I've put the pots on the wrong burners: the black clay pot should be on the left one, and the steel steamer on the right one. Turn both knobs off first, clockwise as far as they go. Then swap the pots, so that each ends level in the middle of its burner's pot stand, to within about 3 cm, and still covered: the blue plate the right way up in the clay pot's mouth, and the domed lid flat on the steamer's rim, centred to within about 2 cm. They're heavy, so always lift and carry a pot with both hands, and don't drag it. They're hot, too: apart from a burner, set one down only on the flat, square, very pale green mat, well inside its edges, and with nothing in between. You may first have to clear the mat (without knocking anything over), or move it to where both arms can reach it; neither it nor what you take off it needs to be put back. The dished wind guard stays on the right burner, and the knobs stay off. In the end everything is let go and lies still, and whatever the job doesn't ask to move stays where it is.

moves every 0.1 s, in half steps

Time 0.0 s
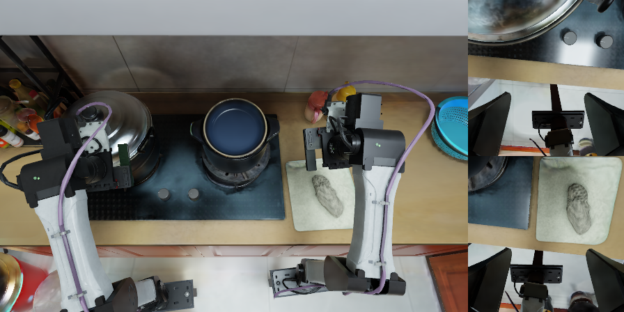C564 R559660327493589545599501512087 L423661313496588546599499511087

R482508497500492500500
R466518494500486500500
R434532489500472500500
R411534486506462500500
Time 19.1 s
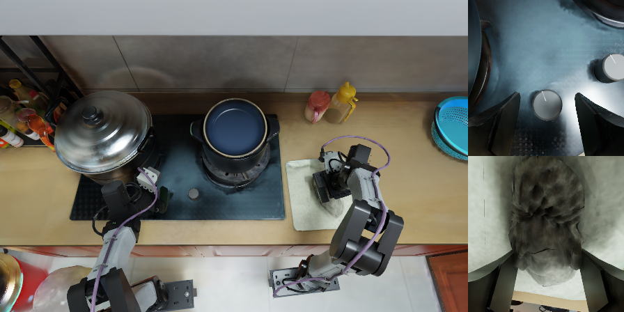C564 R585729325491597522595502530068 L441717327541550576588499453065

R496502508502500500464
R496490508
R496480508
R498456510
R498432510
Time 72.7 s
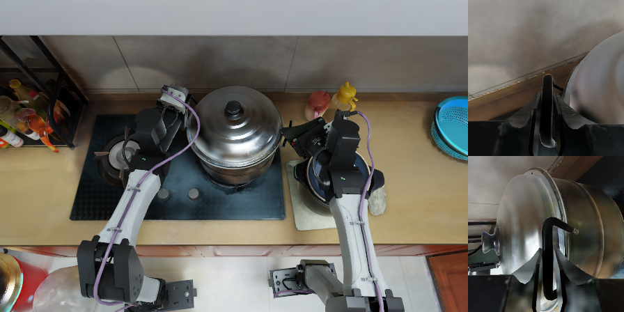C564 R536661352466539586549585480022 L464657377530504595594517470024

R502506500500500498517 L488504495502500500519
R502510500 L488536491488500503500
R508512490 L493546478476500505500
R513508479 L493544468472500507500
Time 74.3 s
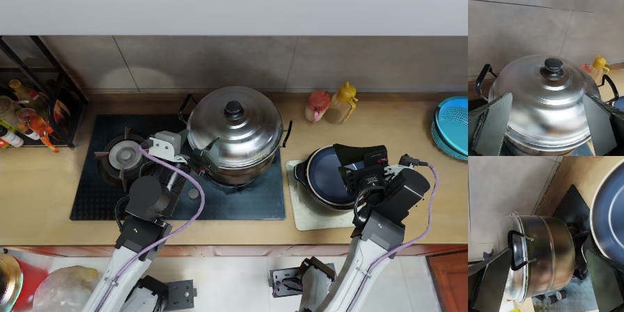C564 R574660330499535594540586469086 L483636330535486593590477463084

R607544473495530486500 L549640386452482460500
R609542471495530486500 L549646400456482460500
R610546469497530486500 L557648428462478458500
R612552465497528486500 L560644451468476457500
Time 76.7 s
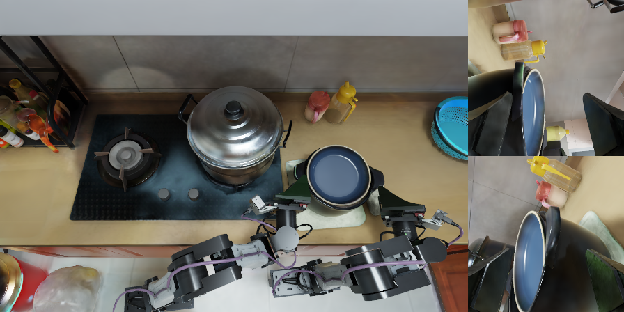C564 R615694317506501600543590496086 L548688324506493600512401493084

R502506498 L500560502486498537500
R502506498 L500552502488498534500
R500504498 L500542502491498528500
L500536500491498524500
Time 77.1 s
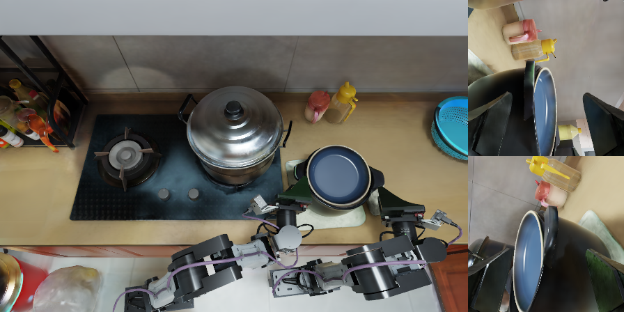C564 R615695317506501600542591496086 L549691324506496600519402495084

L500532500493498520500
L498526500493498516500
L498518500496500510500
L498510500
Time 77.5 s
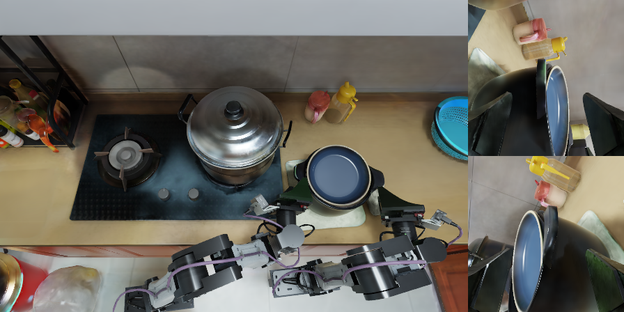C564 R615695317506501600543590496086 L549695324506500600527404498084

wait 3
L498496500
L498496500
L498496500
L498496500
L498496500
hold
R501500514 L503500514
R505502528 L507504528
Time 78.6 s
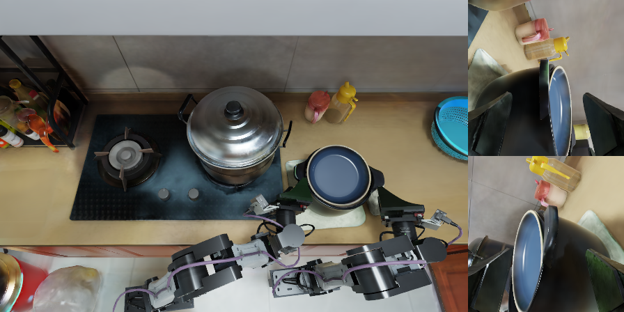C564 R614695318505501600543590497086 L548695325505500600528404499084

R508502542 L512506543502498498500
R514502551 L522508549
R520498553 L528510547
R522496551500508498500 L528508543
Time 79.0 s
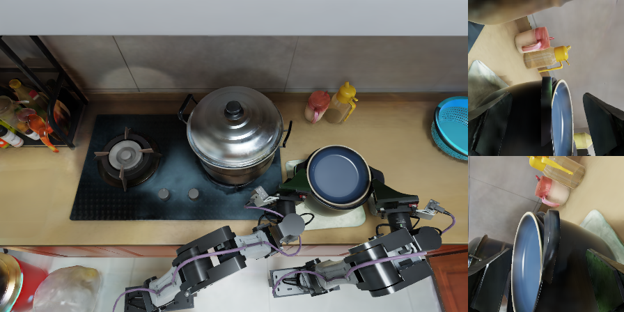C564 R612696325502502600542591497086 L548696333502499600526403499084

R522496545500508498500 L526506537
R522496537500508498500 L527510529500506502500
R523498525500508498500 L523512517498506504500
R519498517500508500500 L522514507498506506500
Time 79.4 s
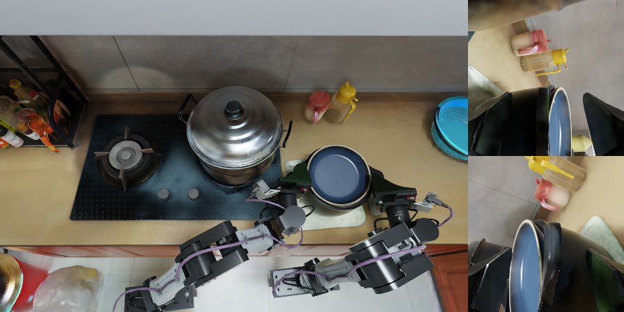C564 R613696329502502600543590497086 L550695337502499600525403498084

R520498511500508500500 L518514501498506506500
R518498511500506498500 L516512501498506504500
R516496509 L516512501498506504500
R516498509 L514510501
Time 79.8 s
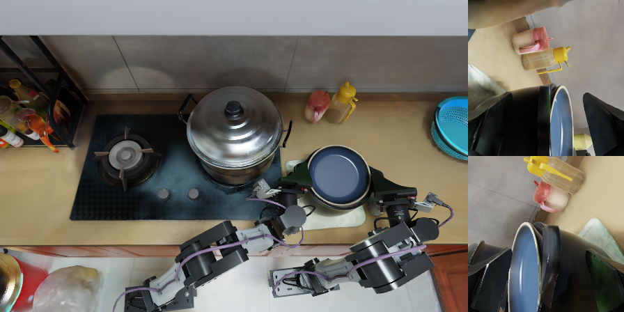C564 R614696330504502600543590497086 L551696337503499600526403499084

R514498507 L512508501
R508500504 L508506500
R504500502 L504504500
hold
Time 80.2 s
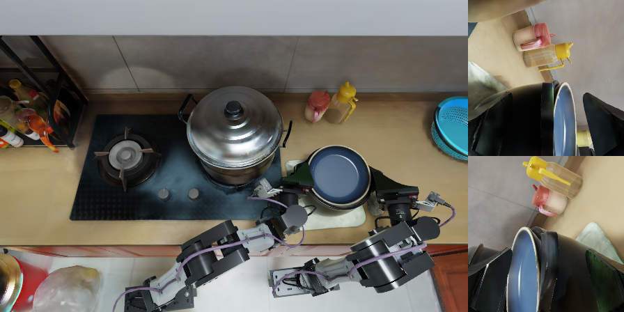C564 R615696330505502600544590496086 L552697337505500600527404499084

hold
hold
hold
R498500500500500500460 L500498500500498498460
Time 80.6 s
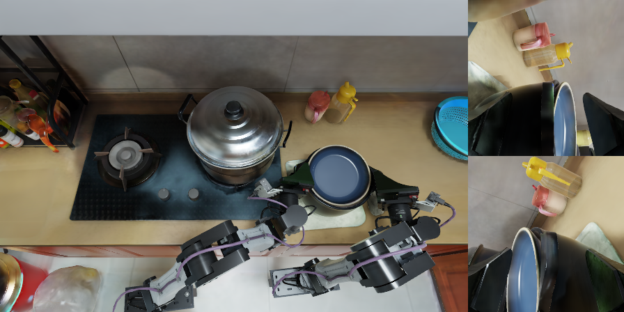C564 R615696330505502600543590496079 L552697337505500600527404499077

R498500500500500500460 L500498500500498498460
R498500500500500500460 L500498500500498500460
R500500500500500500460 L498500500500498500460
R500500500500500500460 L498502500500498500461
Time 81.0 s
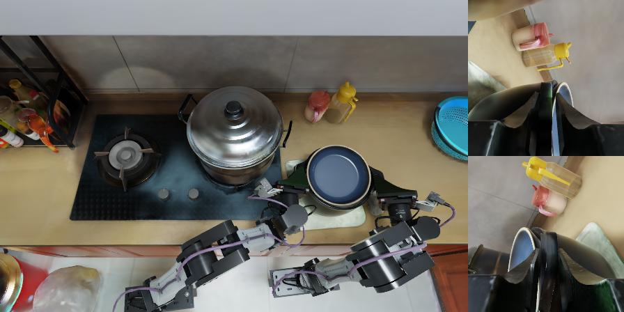C564 R615696330505502600542591496019 L552697338505500600526403499016

R498500500500500500480 L498502500500500500481
R498498500502500496485 L498498500502500502488
R498498500502500496485 L500498500502500502488
R498498500502500496485 L500498498502500502488
R498484500 L500484500504500498490
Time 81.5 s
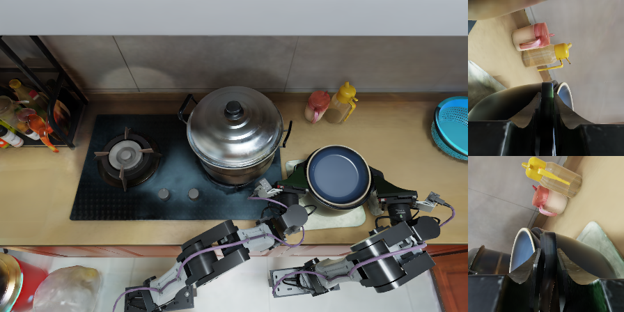C564 R615696330506503600541591495017 L552697338505500600525403499012

R498470500 L500470500506500492490
R498464500 L500462498506500490490
R498458500 L500452498509500486490
R498456500502498494490 L500452498509500488490
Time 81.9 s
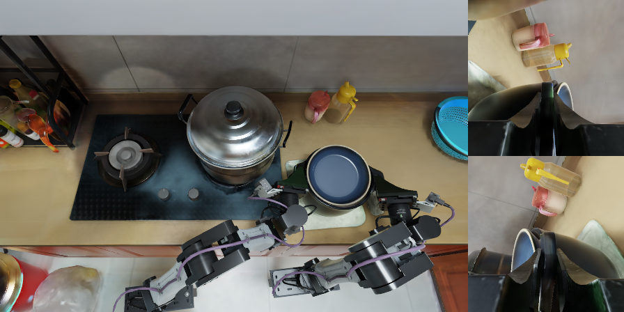C564 R615696330507505600538592493016 L552697338505500600525403499012

R498454500504498490490 L498452500509500488490
R500452500507498486490 L498448500509500488490
R500450500507498484490 L500446498509500488490
R500448500507496484490 L500440498509500488490
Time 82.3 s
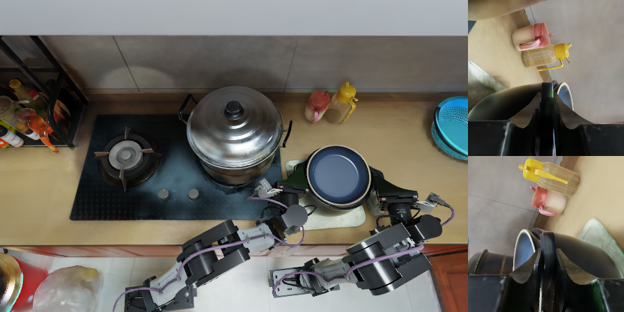C564 R615696330507506600535593492016 L552697338505500600525403499012

R500444500507496482490 L500434498509500488490
R500442500509496480490 L498426500509500488490
R500438500509496480490 L498416500509500488490
R500436500511496478490 L500408498509500488490
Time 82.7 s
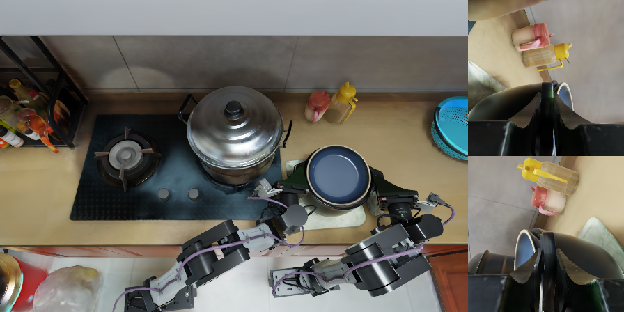C564 R615696330507507599534594491016 L552697338505500600525403499012

R500434500511496478490 L500400498509500488490
R500434500511496478490 L500400498509500488490
R500434500511496478490 L498402498509500486490
R500434500511496478490 L498402498509500486490
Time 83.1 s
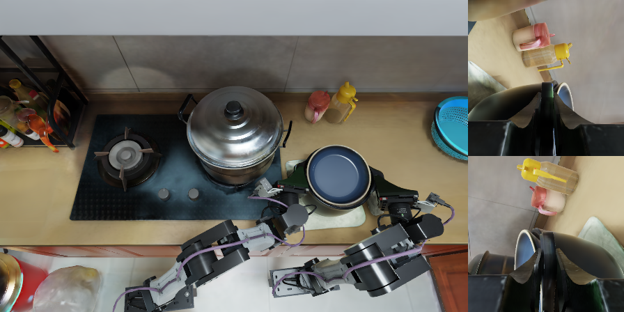C564 R615696330507508599533594490016 L552697338505500600526403499012

R500434500511496476490 L498402498509500486490
R500434500513496477490 L498402498509500486490
R500434502513496477490 L498402498509500486490
R500438502513496477490 L498404498511500486490
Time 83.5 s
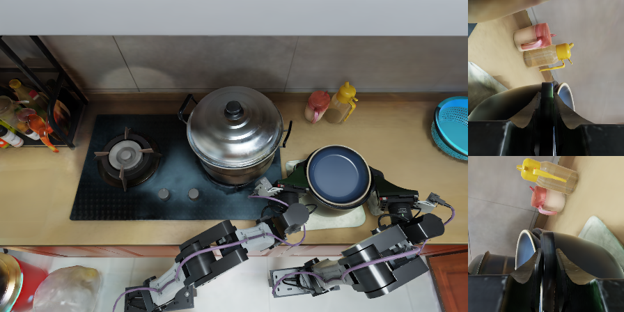C564 R615696330508509599532594489015 L552696338505502600528404501013

R502440502513496477490 L498406498511500484490
R502442502513494477490 L498410500511500482490
R504446504513494475490 L500414500513500481490
R504448504513494475490 L500420500513500479490
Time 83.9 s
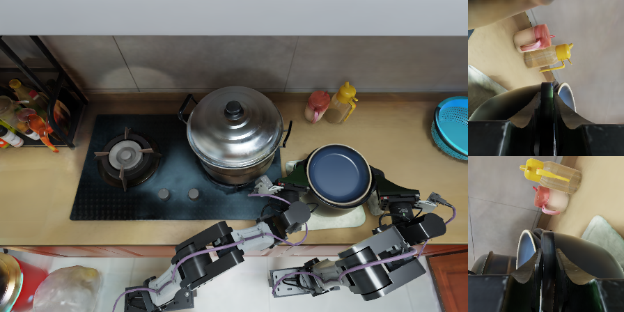C564 R615693330507508599532594490015 L551693338504502600530405501013

R504458504511496474490 L502432500513500479490
R504470502509498476490 L500444500511500478490
R504480502507498478490 L500454500509500478490
R506486502507500478490 L502458500509500480490
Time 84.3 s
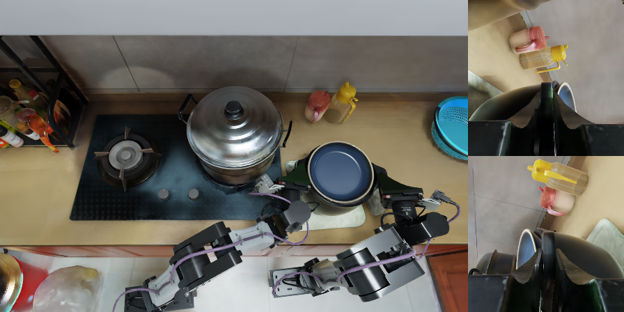C564 R615690330506506600533594493015 L552691338504501600530405500013

R506488502507500478490 L502460500509500480490
R506488500507500480490 L502462500509500480490
R506490500505500482490 L500462500507500480490
R504494502505500484490 L502466500507500482490
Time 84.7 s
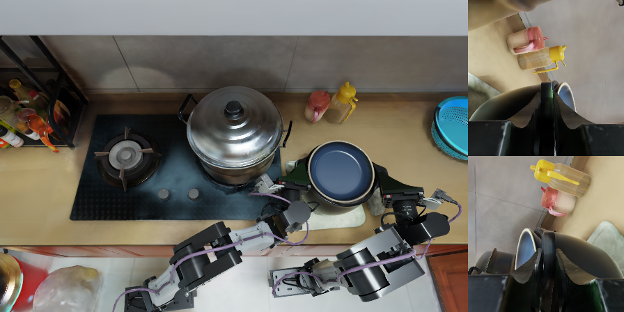C564 R615689330505505600536593494015 L551690338504500600529404499013

R504496502503500486490 L502468500507500482490
R504496500503502486490 L502468500507500482490
R508482498503502486490 L504454498507500482490
R508468498503502488490 L506440496507500482490
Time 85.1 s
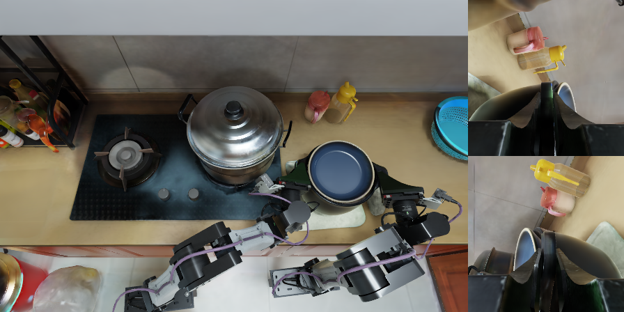C564 R615689331505504600538592494016 L552690338504500600529404499013

R512442495502502490490 L508414494505500482490
R514420491502502492490 L510394490505500484490
R515400487502502492490 L511374484505500484490
R515390487502502494490 L511368482505500484490
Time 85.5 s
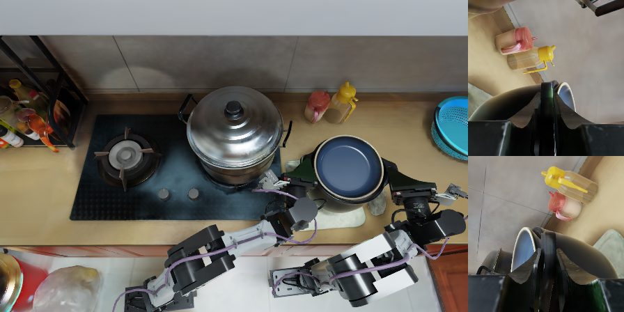C564 R617677330504503600542591496017 L554678337505499600528404498013

R512386491 L511360488505500486490
R512384495 L508356494503500488490
R508382504498508508490 L506348510503502488490
R503380512498510508490 L501344520503504488490
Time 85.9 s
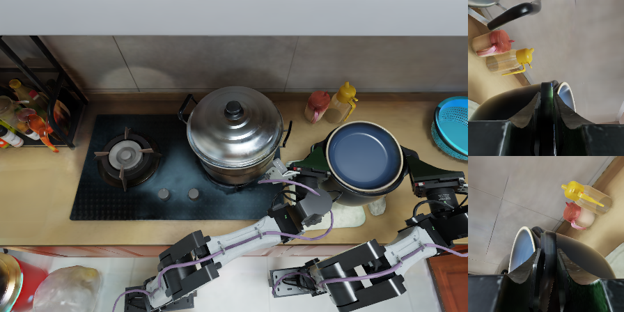C564 R620657330504501600545589498018 L557658337504499600527404497013

R497378520498512506490 L494340536505506488490
R493376530498514506490 L490340548505510488490
R484378539500516506490 L481342559507512486490
R480380543500518504490 L477346565507514484490
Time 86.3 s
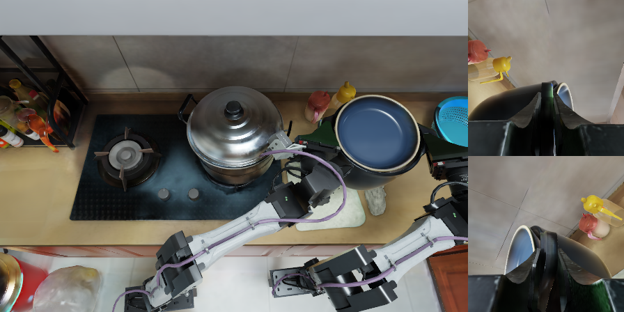C564 R617635335504500600547588498019 L555635343507498600527404496012

R466388543502520504490 L465362564507512484490
R458396542502522506490 L457378564507512482490
R450416538502522508490 L449404560509512480490
R448430536500522508490 L447422558509510480490
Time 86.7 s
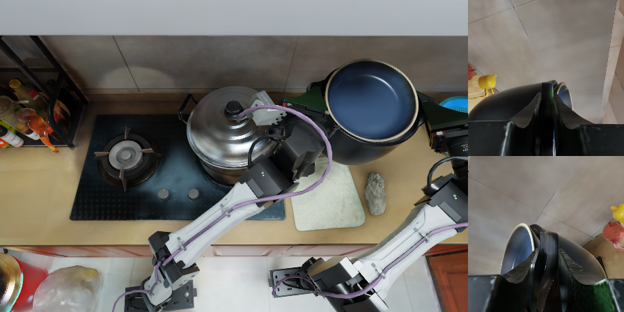C564 R605616342504496600551586502021 L542614351509496600528404494012

R447444532500522510490 L444436550507510480490
R437442525502520510490 L434436539507508480490
R429434519506518508490 L425432529509506480490
R421422510510518506490 L415426518511504480490
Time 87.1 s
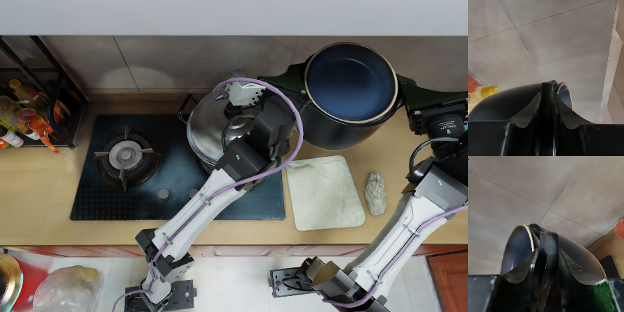C564 R593611350503500600550587498021 L530610359509498600528404496012

R410408504516516507490 L405414510515504479490
R404396500522516507490 L400408505517504479490
R398392497524516507490 L394408503519504479490
R398392497526516509490 L392414503519504479490
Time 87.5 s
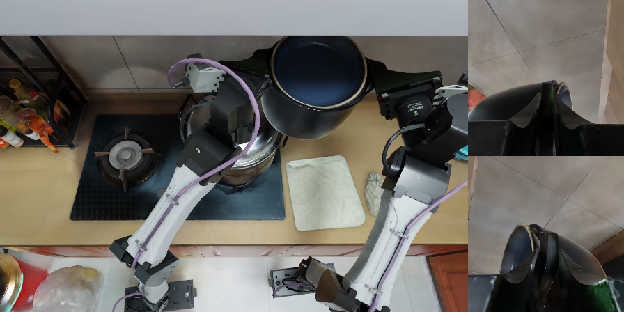C564 R573603354501499600550587501021 L510601361505498600529404497012

R400402500525516513490 L394422503521504481490
R404412502523516517490 L398434507519504483490
R414426506519518519490 L407448512519506483490
R421438510515518521490 L417460518519506485490
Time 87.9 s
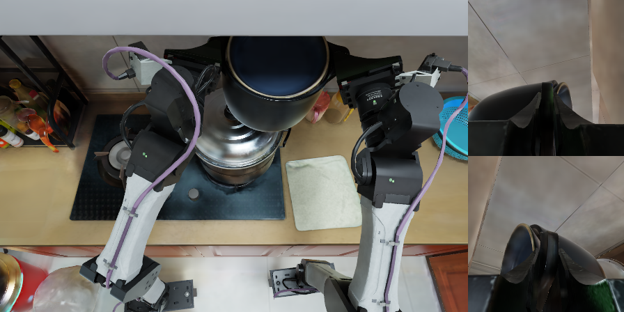C564 R550594353498494600550586507021 L487592359502495600529404494012

R427452521513516523490 L423474527517506485490
R431464529511516525490 L426484533515506487490
R430478533507516526490 L428496539513506489490
R428482533505516526490 L426500539513506489490
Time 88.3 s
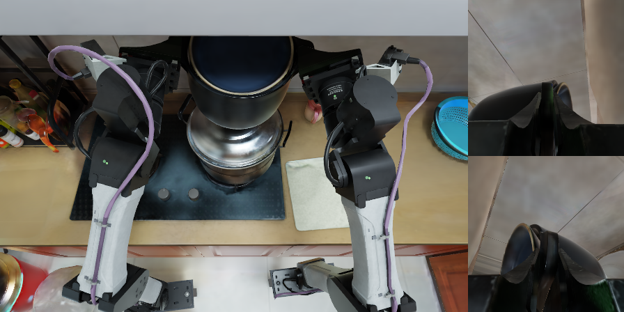C564 R533592354495494600549587508021 L469590358499494600529405494012

R425484531505516526490 L424500535514506491490
R423482527507516528490 L423496531516506491490
R419484522507516528490 L419496526518506493490
R415486520509516528490 L415496526520506495490
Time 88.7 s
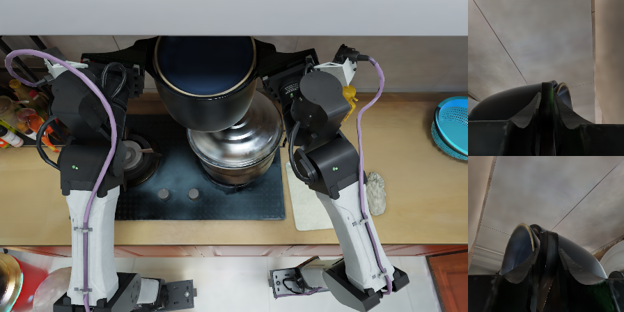C564 R515595356492498600550587506020 L451594357496498600529404499012

R411490520509516528490 L411498526520506497490
R409492522509516530490 L409498526522508499490
R407494522509516530490 L407500526524508501490
R403496520509516530490 L405504524524506503490
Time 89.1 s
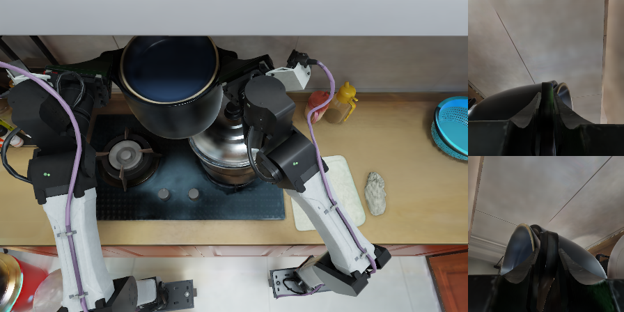C564 R496601356489501599550586505020 L433600356493502600528404504012

R407500516509516530490 L407506522524508503490
R411502512509516530490 L409508520524508505490
R413504510509516530490 L411510518524508505490
R413506510509516530490 L411514516522508507490
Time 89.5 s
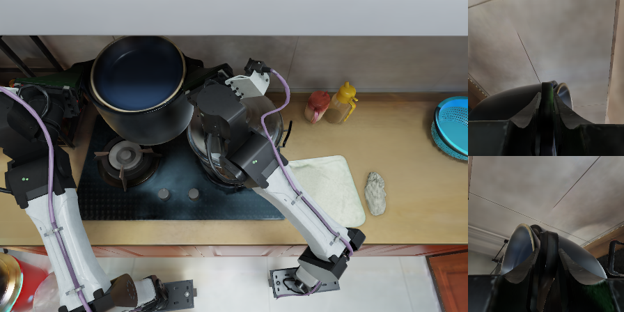C564 R478607356487502599551586505020 L415607354490503599527404505012

R409512510509516530490 L409520516520508507490
R407518510507516530490 L407526518518508507490
R405530512505518528490 L405542526516512507490
R403544514503518526490 L398560533514514505490
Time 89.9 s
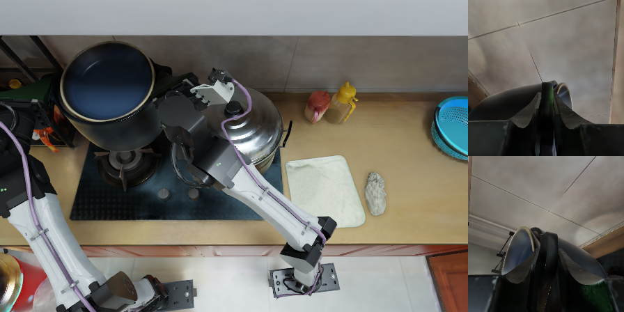C564 R461611355485499599548587508020 L398610349484500599528404505012

R401568514499520522490 L396586545510518502490
R401586516497520520490 L395610553508522500490
R411608514495522518490 L407632560506524500490
R423622513495524518490 L419644560506526500490
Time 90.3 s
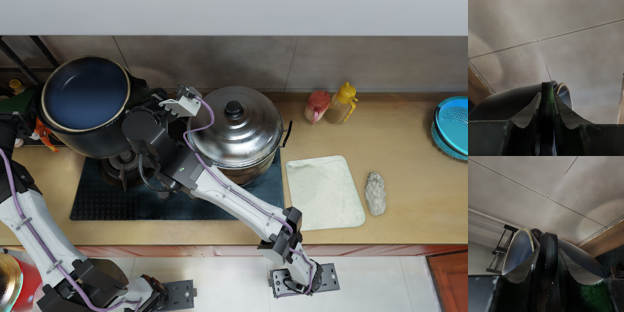C564 R445623356487499599548587507020 L381623351485501599527404505012

R443632511497524518490 L439650563506528500490
R458638510497526518490 L455652564508530500490
R465642510497526518490 L461658562506528500490
R465646512497524516490 L461662558506526498490
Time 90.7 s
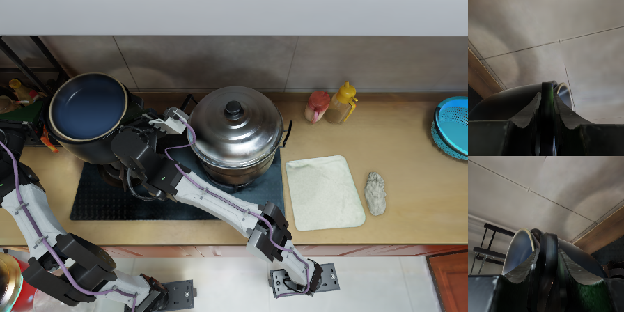C564 R437642358495499600549587503020 L373642359493502600527404504012

R465644512497522516490 L464658554506524498490
R467642511497520516490 L468656551506522498490
R476628507497518514490 L476644539506520496490
R486616501497516514490 L485632529504518496490
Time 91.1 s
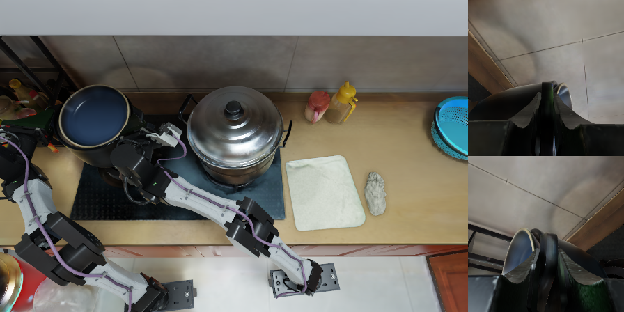C564 R431660361501499600548588500020 L368659365498501600528404502012

R496594496497512514490 L495612516504514496490
R502578492497510514490 L502596508504512494490
R506558490497510512490 L506578504504512494490
R506546490497510512490 L504568504504512494490
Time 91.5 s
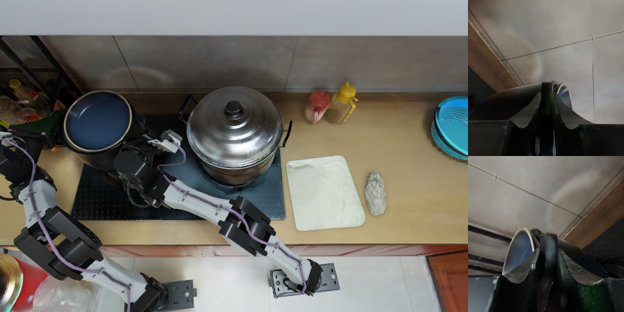C564 R431666361502499600547588500019 L367665366499500600529404500012

R506542490498510510490 L506564504502512494490
R506542490496508510490 L506566504500510492490
R508544492496508508490 L506570504498510492490
R508544492496508508490 L506572504498510492490
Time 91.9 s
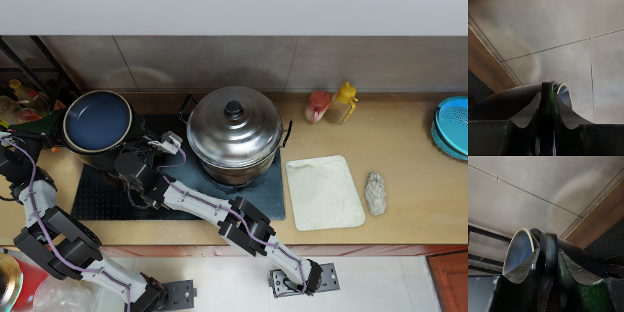C564 R431667361503498600546589501019 L367665366500499600529404499012

R506540494494508508490 L504568504498510492490
R504526498496506508490 L504552504500508492490
R504512502498504508490 L502522502504506498490
R504500502500502508484 L502490500508504506490
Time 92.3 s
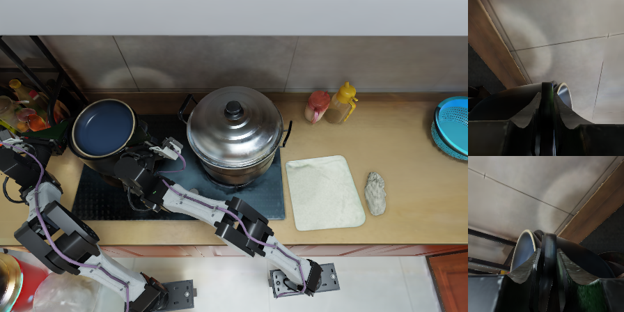C564 R431673360505500600547588497017 L367677367503504600521402503012

R504488502502502508484 L502468498512502511490
R502486502502500508485 L502464498511502513490
R502486502 L504466498512502511490
R502488500 L504468500512502511490
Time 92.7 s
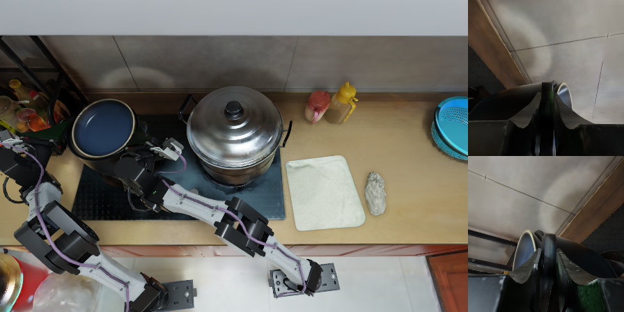C564 R431673360505501600544590497016 L367677367503503600521402503012

R502488500 L504470500510502510490
R504488502 L504470500510502510490
R502488500 L504470500510502510490
R500498502 L500480502510502510490
R498506504 L498488506510502510490
R498512504 L498494508510502510490
R498518504 L496500508510502510490
R498534502500500498490 L496514508508502508490
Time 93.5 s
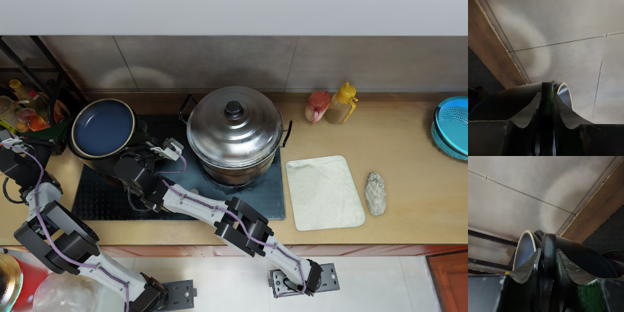C564 R431673360505500600543590497016 L367676367504502600522402502012

R498552502498500494490 L496528508506502508490
R498572500493500484490 L496548508500500500490
R500590500489500475490 L496566506494500494490
R500582500489500475490 L494558506494498496490
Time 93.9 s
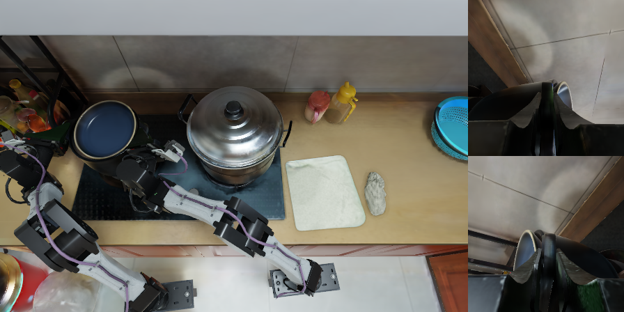C564 R431676360505501600543590497016 L368679367506503600521402501012

R500576502489500477490 L492548504496496498490
R498570502491500478490 L492540504496494498490
R498570502491500478490 L492540504496494498490
R496570502491500478490 L490542504496494498490
R496568502491500478490 L488540503496494498490
R496568502491500478490 L488540503496494498490
